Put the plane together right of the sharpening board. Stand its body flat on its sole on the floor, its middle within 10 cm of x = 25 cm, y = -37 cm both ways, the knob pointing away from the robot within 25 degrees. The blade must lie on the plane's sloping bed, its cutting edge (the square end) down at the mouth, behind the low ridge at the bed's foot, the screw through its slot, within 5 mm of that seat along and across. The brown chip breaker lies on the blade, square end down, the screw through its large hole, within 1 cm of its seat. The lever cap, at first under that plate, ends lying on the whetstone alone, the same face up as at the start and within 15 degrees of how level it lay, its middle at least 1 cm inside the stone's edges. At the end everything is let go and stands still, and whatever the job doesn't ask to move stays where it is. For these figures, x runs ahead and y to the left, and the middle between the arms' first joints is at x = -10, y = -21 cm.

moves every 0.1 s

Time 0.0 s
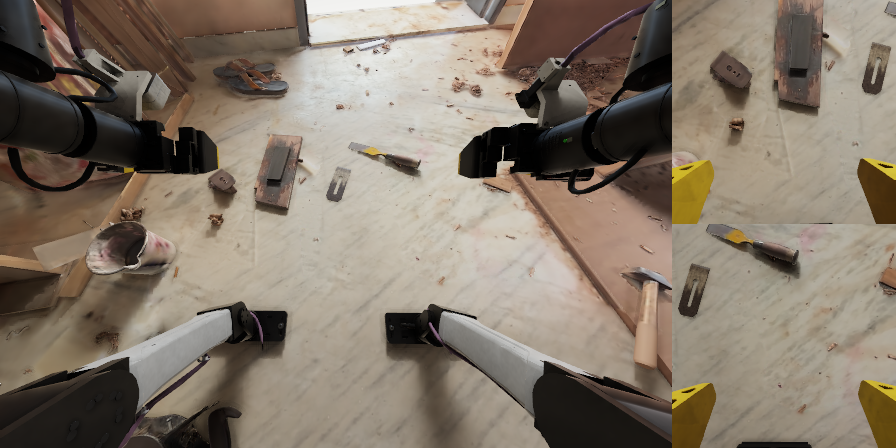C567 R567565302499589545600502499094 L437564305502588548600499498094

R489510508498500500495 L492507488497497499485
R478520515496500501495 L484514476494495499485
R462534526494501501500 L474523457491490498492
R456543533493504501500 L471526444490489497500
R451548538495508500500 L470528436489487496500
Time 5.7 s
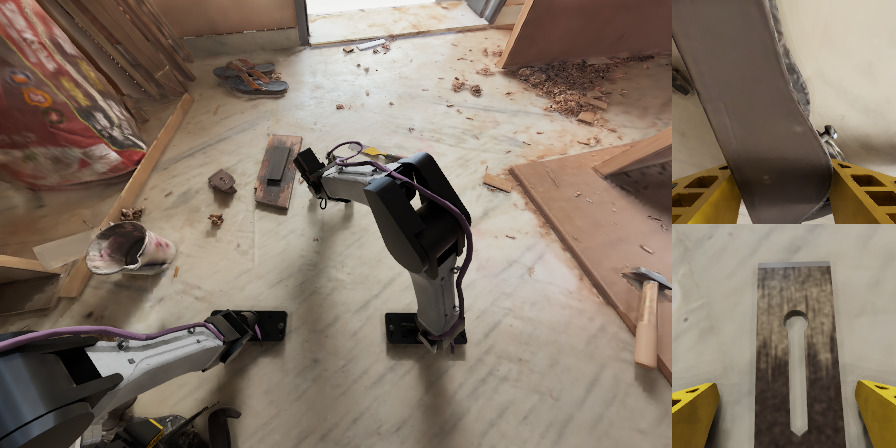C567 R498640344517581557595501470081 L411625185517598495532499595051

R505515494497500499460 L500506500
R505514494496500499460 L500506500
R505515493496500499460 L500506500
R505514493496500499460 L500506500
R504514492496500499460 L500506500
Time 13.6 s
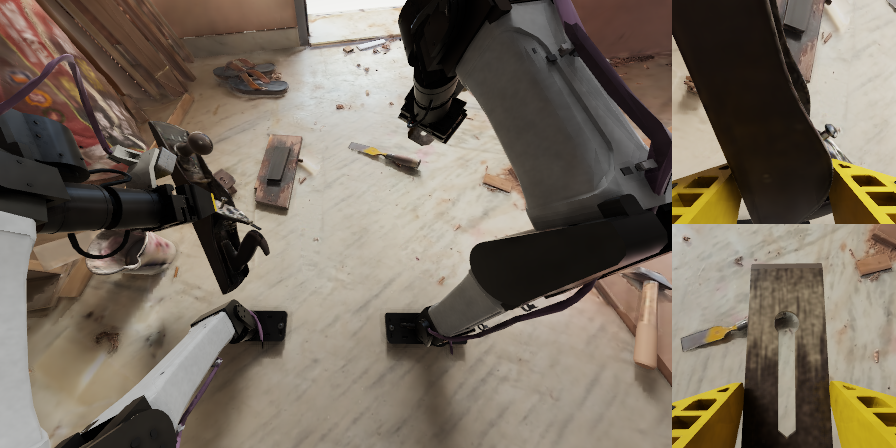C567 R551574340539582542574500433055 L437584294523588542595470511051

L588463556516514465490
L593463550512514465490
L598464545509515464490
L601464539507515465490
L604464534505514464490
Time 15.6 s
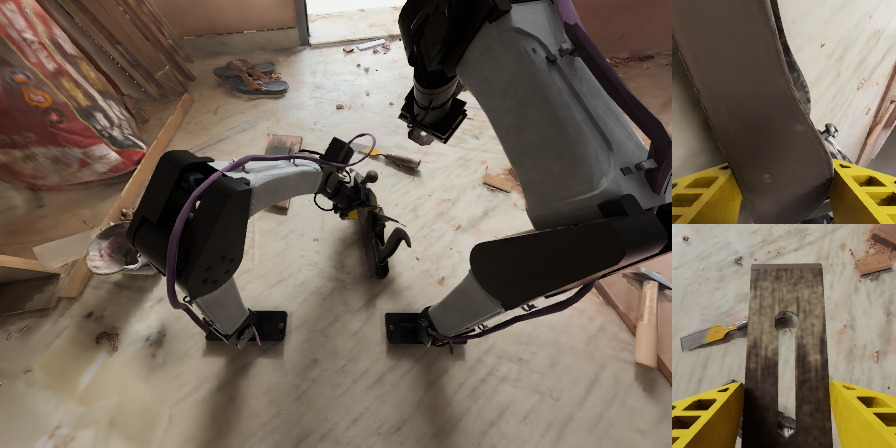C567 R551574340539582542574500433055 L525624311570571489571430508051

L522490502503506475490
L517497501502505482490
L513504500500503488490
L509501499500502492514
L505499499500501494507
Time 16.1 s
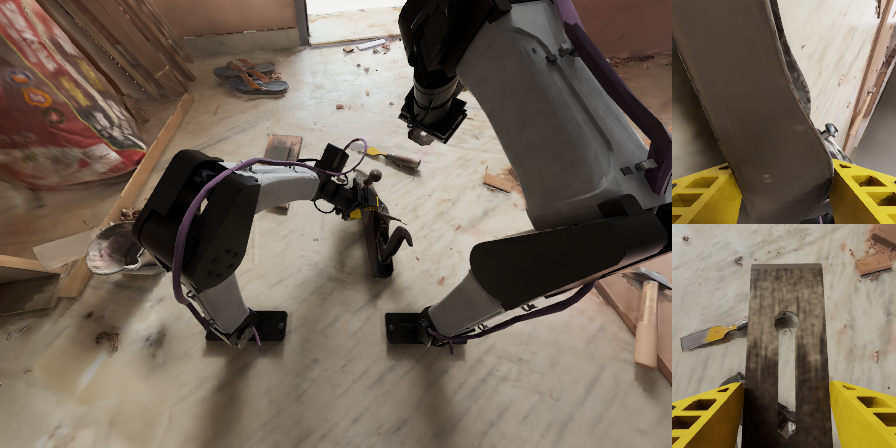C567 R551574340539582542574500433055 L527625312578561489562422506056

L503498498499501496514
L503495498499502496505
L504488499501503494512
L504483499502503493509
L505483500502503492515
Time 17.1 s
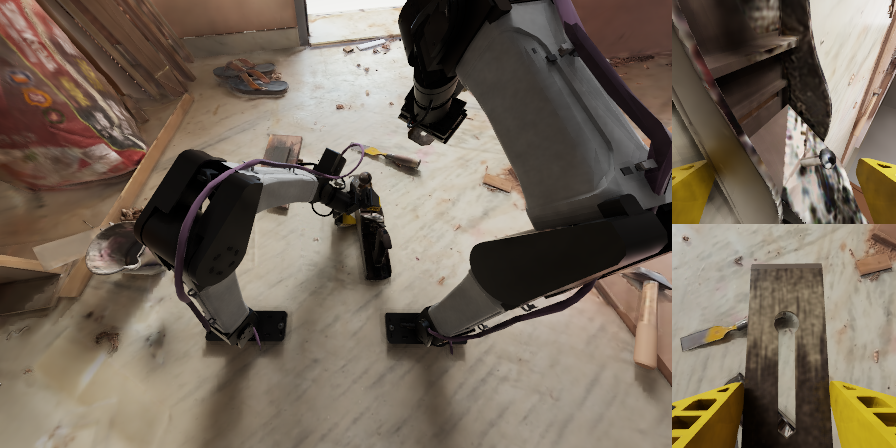C567 R551574340539582542574500433055 L525628311577562487563423508093

L499488501502502494500
L495489501502502494500
L495489501502502494500
L496489501502502495500
L498490501502501496500
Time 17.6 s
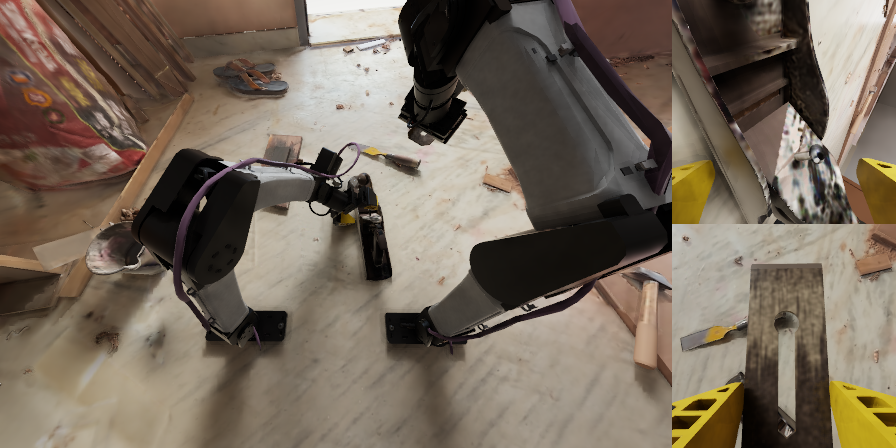C567 R551574340539582542574500433055 L523627311579561487562422508093

L500490499502502496500
L502490497502502496500
L502490497502502496500
L502490498502502497500
L503491500502501497500
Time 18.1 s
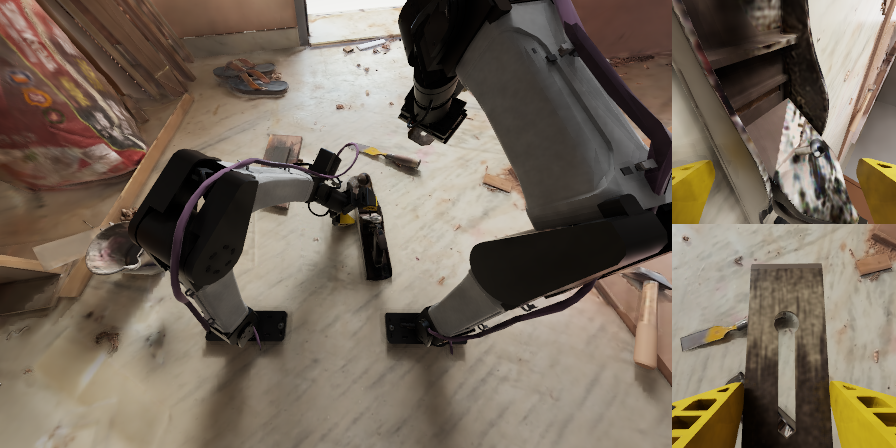C567 R551574340539582542574500433055 L523627310579560487561421507093

L503492501502501497500
L502494501
L501497501
hold
hold
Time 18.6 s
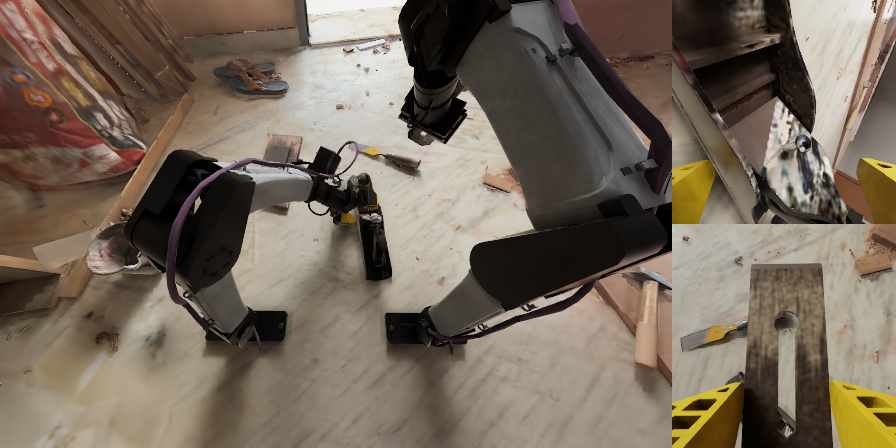C567 R551574340539582542574500433055 L523625311580558487559419505093

hold
hold
hold
R499507494495495501490 L491495501500499501500
R497515488490490502490 L483489501500498502500
R495526479483483504490 L465483506501494506486
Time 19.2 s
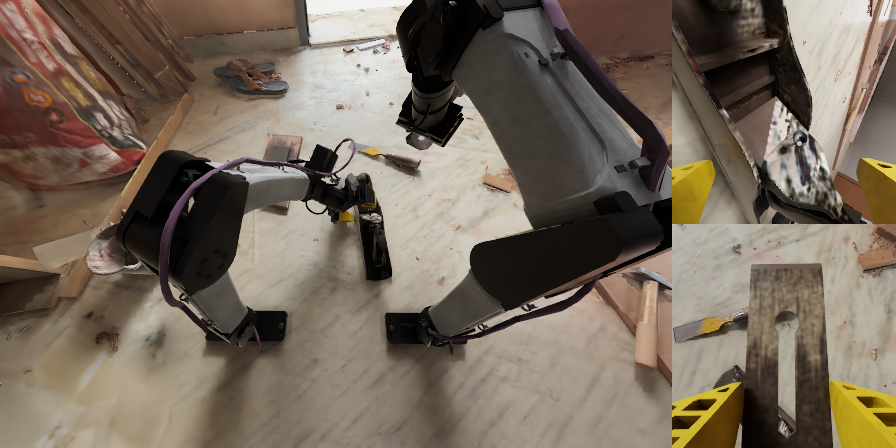C567 R550579338536585538577495437055 L521622312581558489559419505090

R495529472479478506490 L451480508501490509486
R494529466478473508490 L434485514501483516492
R492527462478470510490 L422493518501478522500
R490527460478468512490 L414502521500475526500
R488528461479467513490 L409509521500474528500
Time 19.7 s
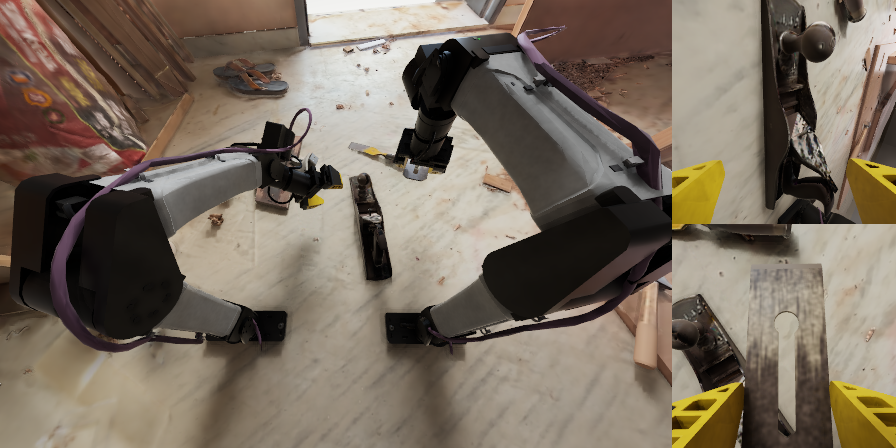C567 R549595325520597516593486466055 L495612321571569514567427515080

R488530462479466515490 L407513520500473530500
R487530462480467515490 L406513519500473530500
R488525467484470515490 L405512519501474531500
R488519471487474515490 L404511519501474532500
R490508482494482512490 L403509521502475534500
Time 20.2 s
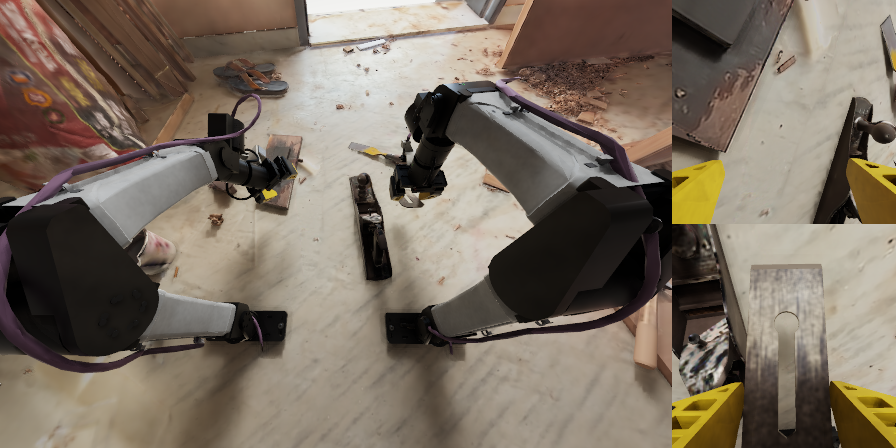C567 R547609312504600494600496502055 L460615331537585536578450538080

R492498490498489509490 L402506524503475535500
R494494495501494506490 L402502528504475538500
R495492495501497505490 L401502532505475540500
R496492495501498504490 L404505533504475541500
R497492495501499504490 L405507531503475540500
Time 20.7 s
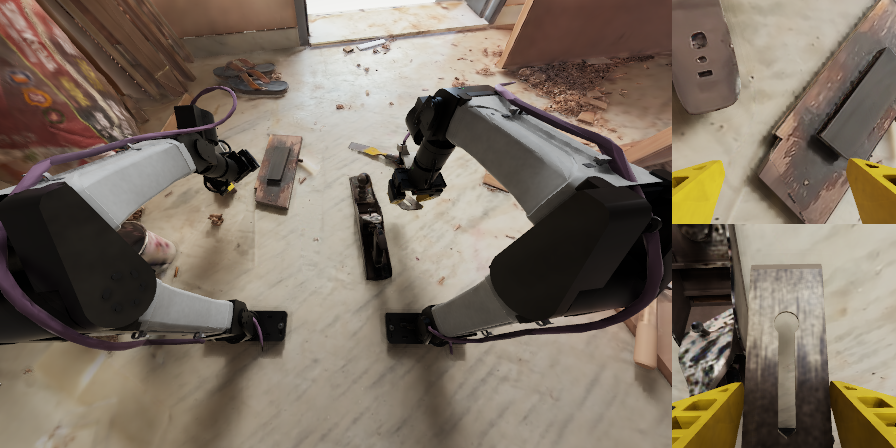C567 R546609312501600493600500509055 L428617340489589545578479559080

R498493495 L416504527503477537500
R499496495 L425499524504479533500
R499499495 L448495518503485524500
R499501496 L467494512502489516500
R500501497 L480495508501493511500
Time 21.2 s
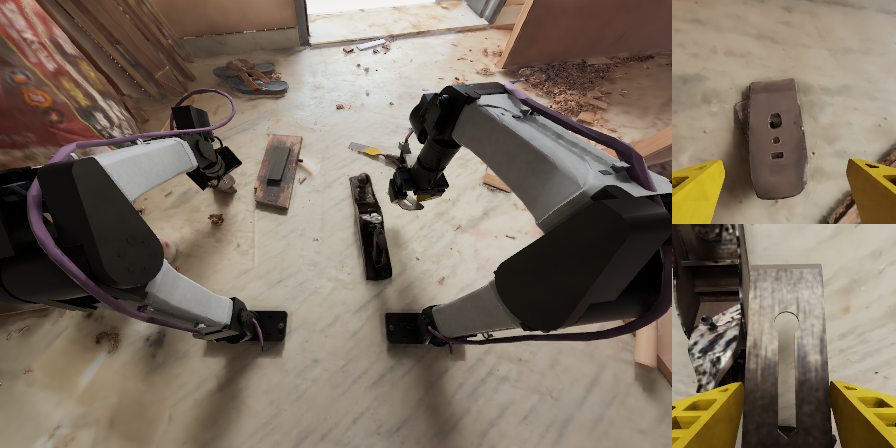C567 R546607310498600494600502509055 L409619346459580544570498571080

L486498506500495508500
L489500505500496506500
L490501504499496505500
L492501503499497504500
L495501502499497503500
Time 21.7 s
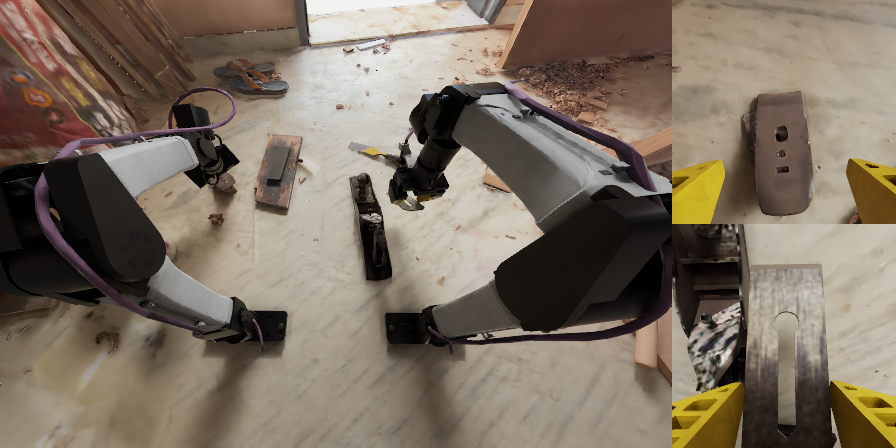C567 R546607310498600494600502509055 L406619348454578542568501573080

L497501500
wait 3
L502501500
L502501500
hold
R492502500 L501511500
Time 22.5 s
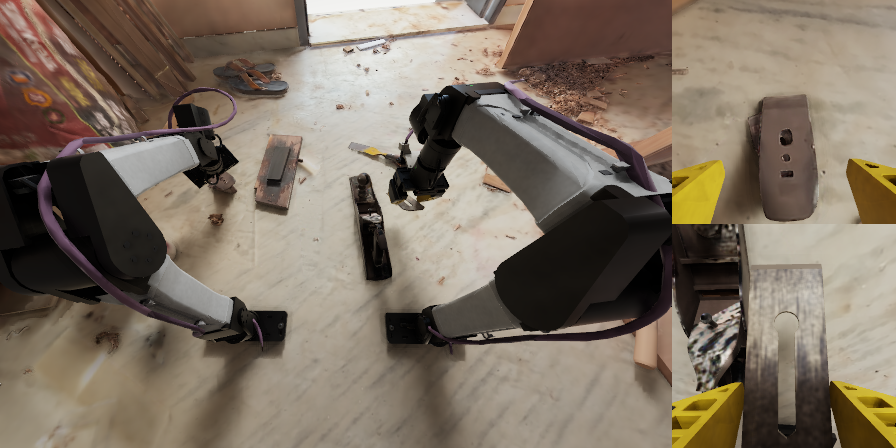C567 R546607310498600494600502509055 L405619348451577541567503574080

R484504499 L501522499
R473505498500499500490 L502533499
R464507498 L502542496498499499500
R461508499 L502538495
R460510501502501501490 L501530497
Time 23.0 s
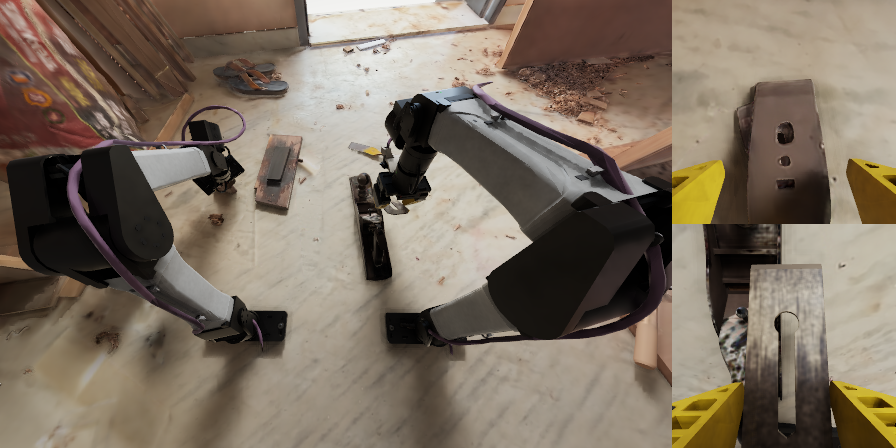C567 R535608308499600493599502513055 L405630348452578539566503575080

R466513502 L501516497
R470516503 L500508498
R480519504 L500505497
R487519505 L501505496
R492515506 L501506494499500500494
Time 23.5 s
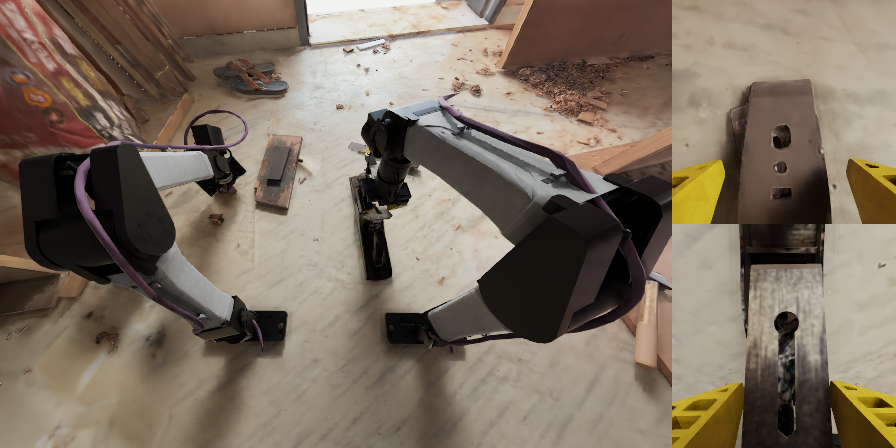C567 R527612307499600494599502512055 L405632349452577541566502575079

R494510507 L501507493499500500494
R494507507 L501506494
R495506505 L501502497
R495506504
R495506504 L500498501
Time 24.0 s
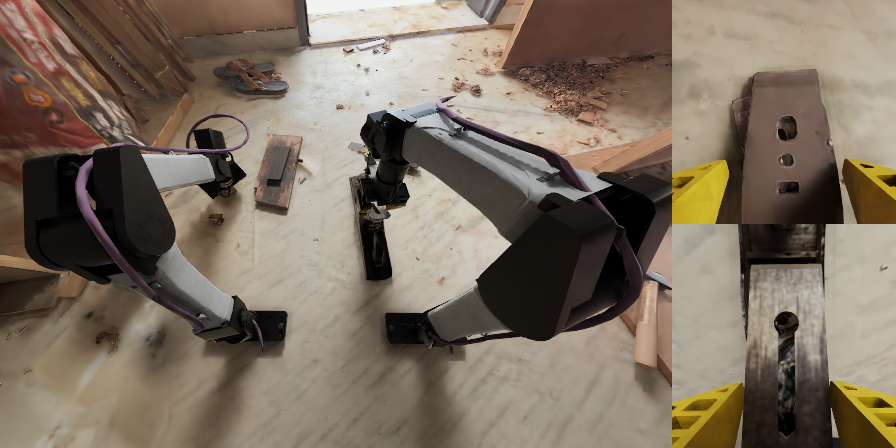C567 R526613307499600494599502511055 L405634347452578540566503575075

R496505504 L500498500500500501493
R497503503 L500499500500500500493
R498501502
hold
hold
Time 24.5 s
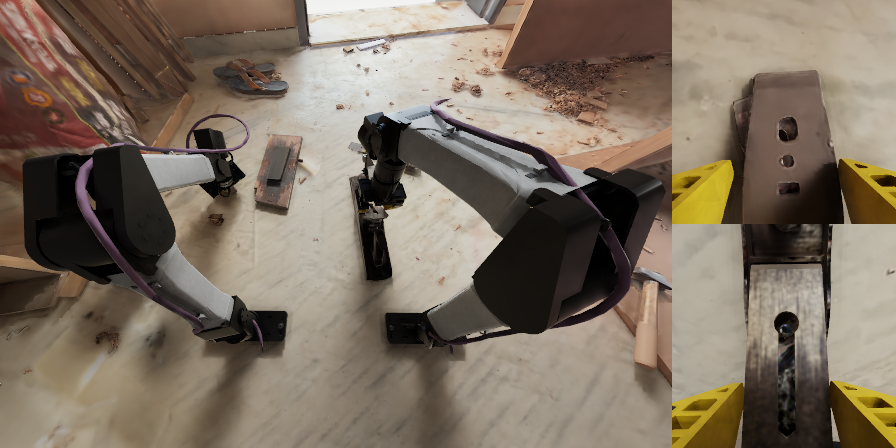C567 R525615308498600494599502511055 L405633347451578540566503575068

hold
L501499500500500500460
L501499500500500500460
L501499500500500500460
L500499500500500500460
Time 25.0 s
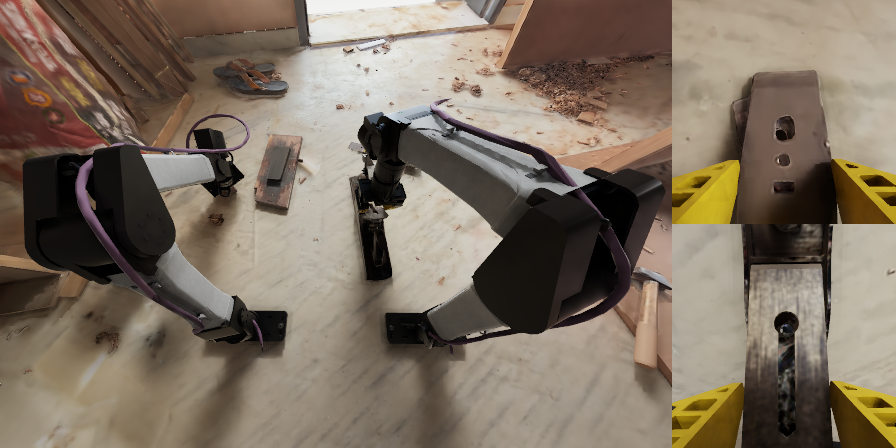C567 R525615308498600494599502511055 L405633347451578540566503575059

L500499500500500500460
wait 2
L500492500
L500484500
L500472500
L500460500
L500452503
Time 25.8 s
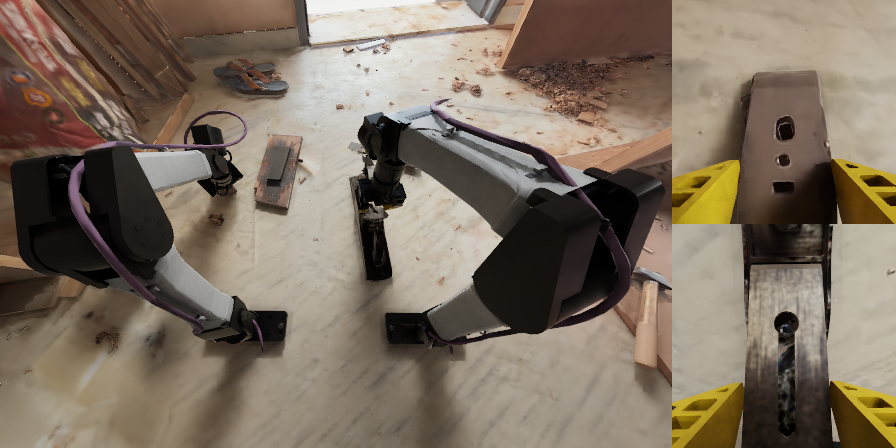C567 R525615308498600494599502511055 L406630346452579537566505575059

L499448506504500501490
L499460506504500501490
L500474504
L500485502
L500487503
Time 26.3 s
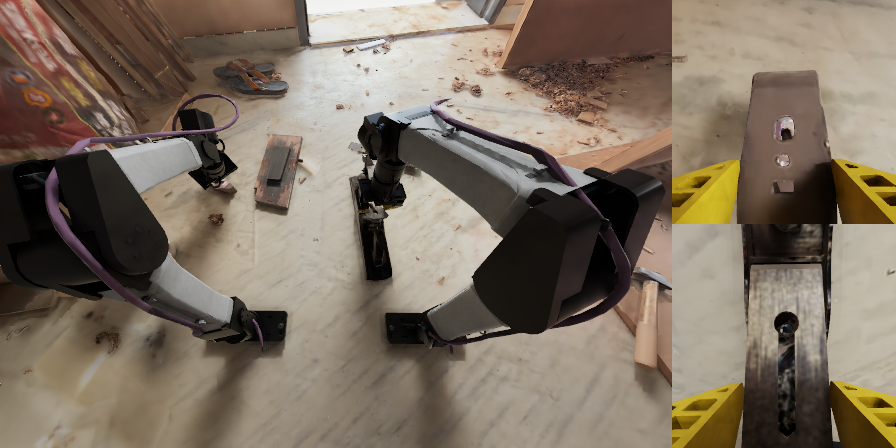C567 R525615308498600494599502511055 L406622346452579537566505575059

L499485505504500501490
L499485506504500501490
L499485507504500501490
L499486506504500501490
L499489504503500501490
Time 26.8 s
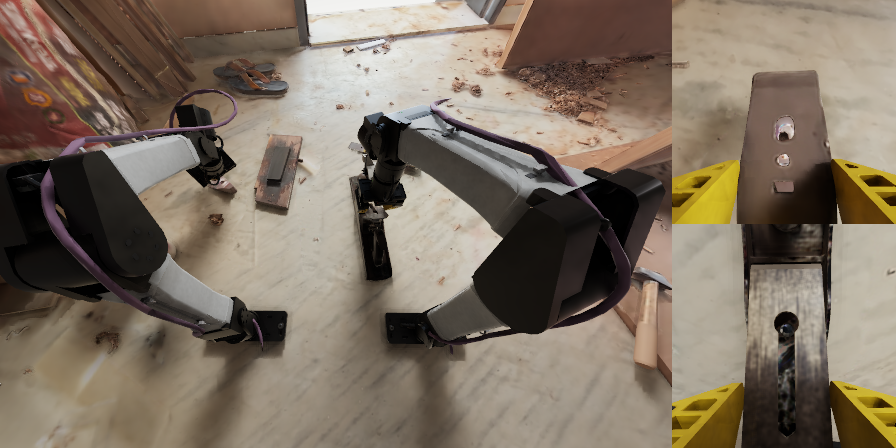C567 R525615308498600494599502511055 L406619347452578539566503575059

L499495502
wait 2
L499503500
L499503500
L499503500
L499503500
L499503500
L499503500
L500502500
L500502500
R501501498499499500490 L500503500
R501503497497499499490 L500503500
R501505495496499499490 L500502500
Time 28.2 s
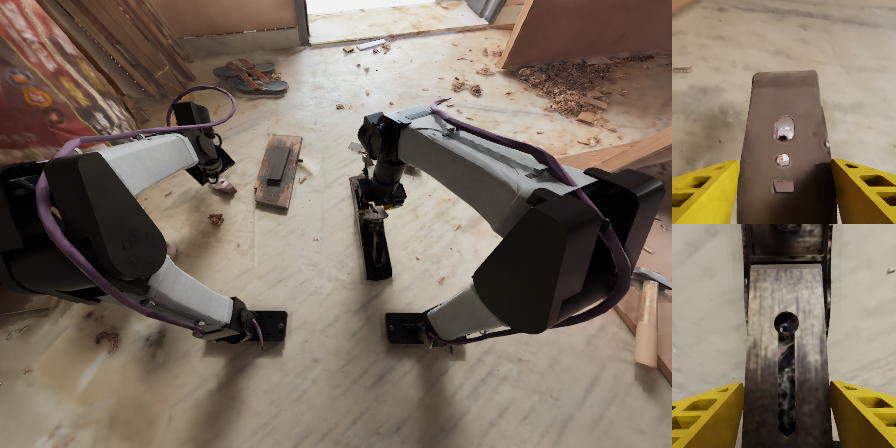C567 R525615308498600494599502511055 L405618347451577540566503575059

R501508493494499499490 L500502500
R501509491493499499490 L500502500
R502510490491499499490 L500502500
R502509489490499499490 L500502500
R502508489488500499490 L500502500
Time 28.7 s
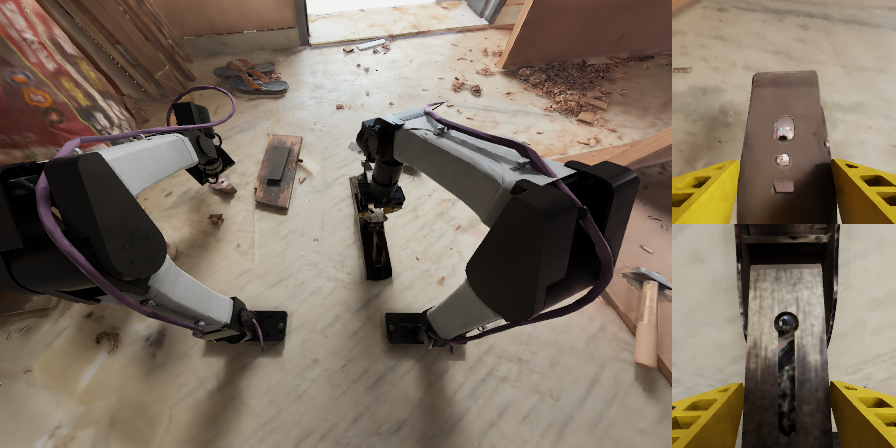C567 R525617306500599486599502511055 L405618347451577540566503575059

R503506490489500499490 L500502500
R503505490489500499490 L500502500
R503504491492499500490
R503503492494499500490
R502502493495500500490
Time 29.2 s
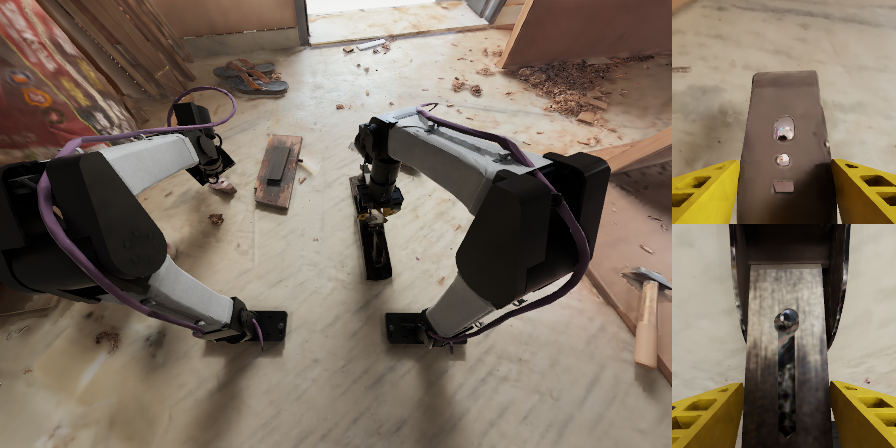C567 R525618304501598479599502511055 L405618347451578540566503575059

R502502494496500500490
R502502495496500500490
R502502495496500500490
R502502496497500500490
R502501497
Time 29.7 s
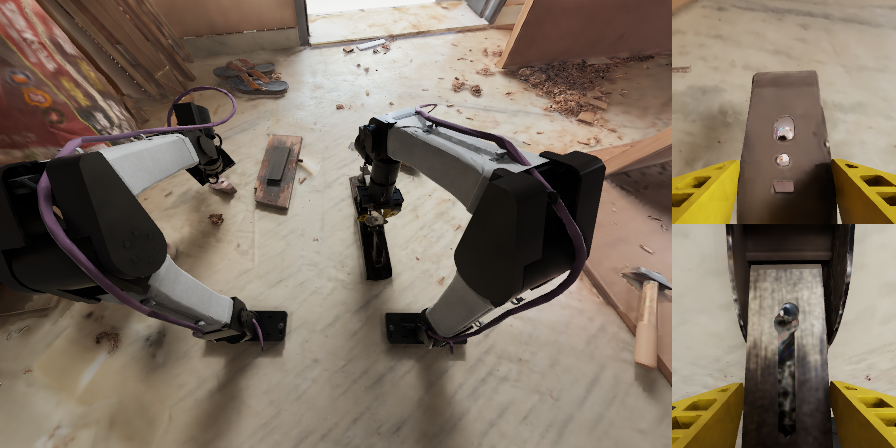C567 R525619303501597477599502512055 L405618347451578540566503575059

R501501498
R501501499
hold
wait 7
R501500499499500500515 L516498495498503498490
R501500499499500500515 L532496490496507497490
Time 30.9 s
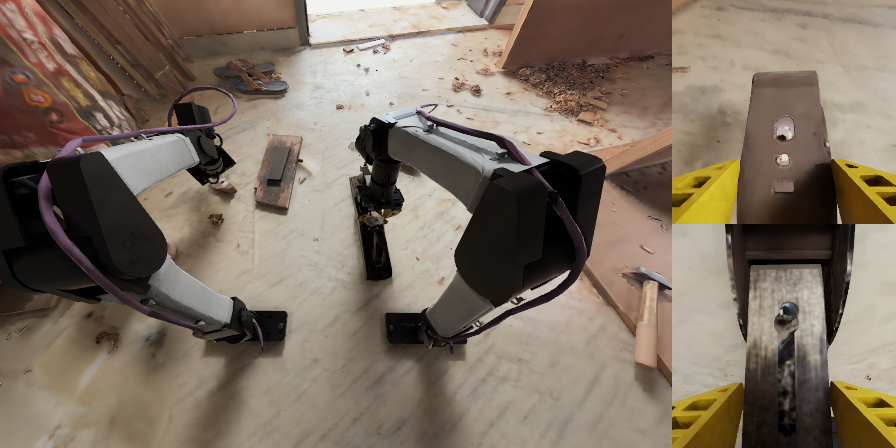C567 R525618303501597476599502511062 L407618348452578540567503574059

R501500499499500500514 L555493483492512495490
R500499500 L570487474490515494490
R501495507506500501500 L579481468489516492490
R502491514512501501500 L582479464489517491490
R510483525517503501500 L582484460487516491490
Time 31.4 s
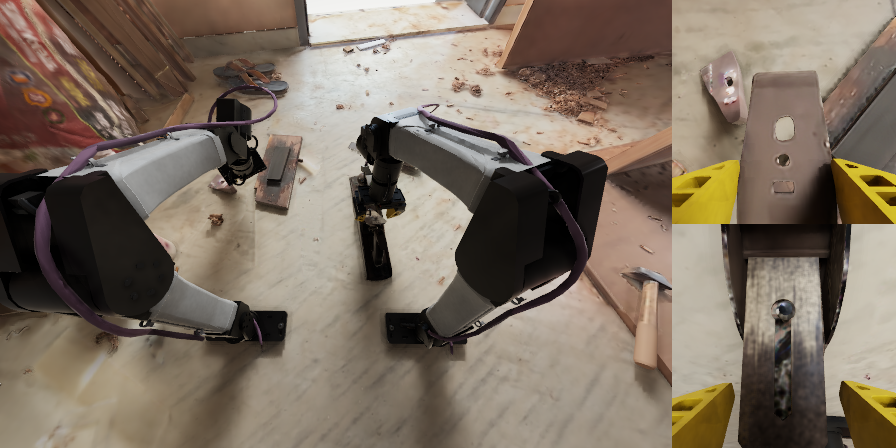C567 R526618304500597477599503511069 L436615341465584541582507557059

R518476535521504501500 L581487458485516491490
R532469546520507500500 L580487457485516491490
R541465553518509499500 L579484458486515491490
R548463557516509499500 L578484456487514491490
R552467553512509498500 L577485455486513492490
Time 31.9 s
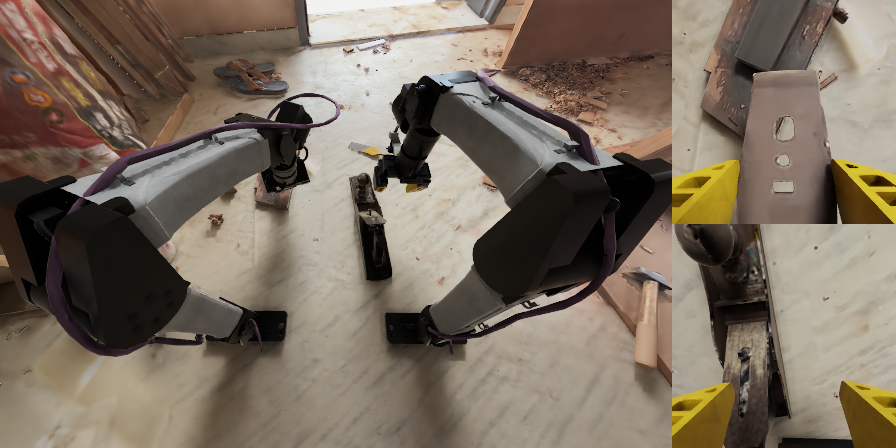C567 R540606321496600498600504498069 L470612329481592535594507533059

R552476546508508497500 L575488453485511493490
R551478542507507497500 L573493452484510494490
R544480535507505497500 L569499451483509496490
R537481530507504497500 L565501450483508498490
R522488518505502498500 L554499454485505499490
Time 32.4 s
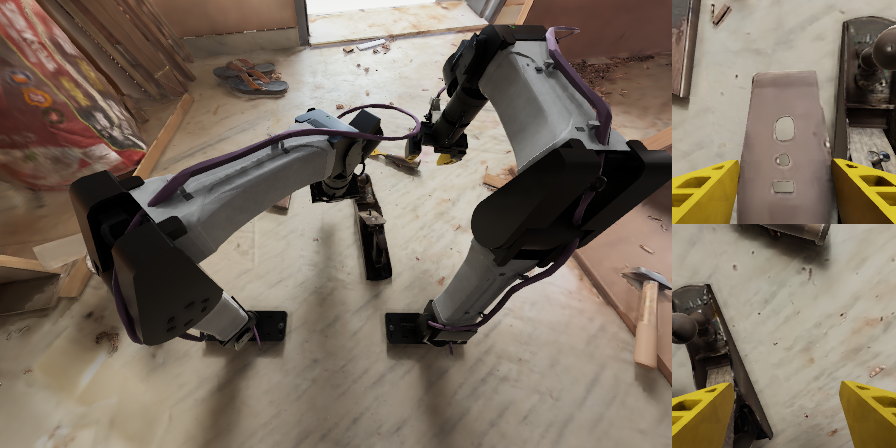C567 R559598337498600508599503486069 L503608315493596527599503513059

R510494510503500498500 L544497459487503499490
R502498504 L521498470489500500490
R501498505 L503499479491498502490
R501498507 L492500486493497503490
R501498507503500498500 L490499489494497503490
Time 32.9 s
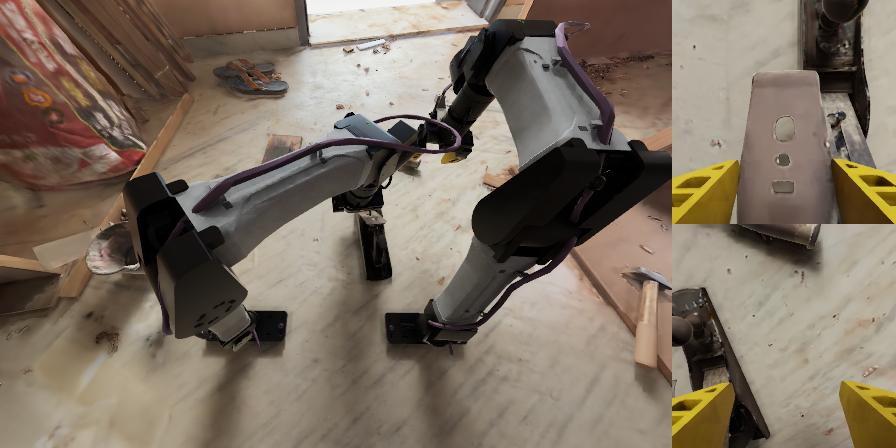C567 R561598337498600507599503486069 L514608308496597523600502510059

R501498507503500499500 L492499490494498502490
R501498506 L493499491494499502490
R500499505 L494499492495499501490
R500499504 L495499494496499501490
R500500503 L496500496
